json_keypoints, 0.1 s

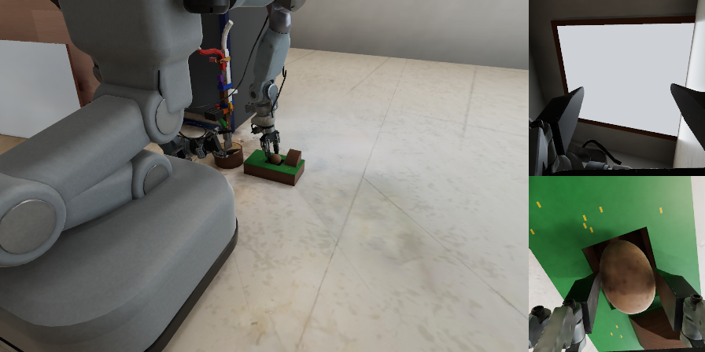R 410 -212 74, 4 -18 -98, 96 -28 8, 45. L 212 -141 235, 1 -94 34, 0 -34 -94, 72. Camera -670 -640 755, 76 33 -56, 40 -92 0
{"right": {"points": [405.9, -191.3, 191.8, 378.9, -203.3, 71.1, 441.3, -221.4, 76.5]}, "left": {"points": [211.0, -28.5, 194.3, 211.9, -156.9, 191.3, 212.1, -126.0, 277.9]}}

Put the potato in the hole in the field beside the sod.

{"right": {"points": [405.9, -191.0, 185.1, 400.3, -209.5, 66.2, 419.4, -215.0, 67.9]}, "left": {"points": [211.0, -28.5, 194.3, 212.0, -156.9, 191.5, 212.1, -126.1, 277.7]}}
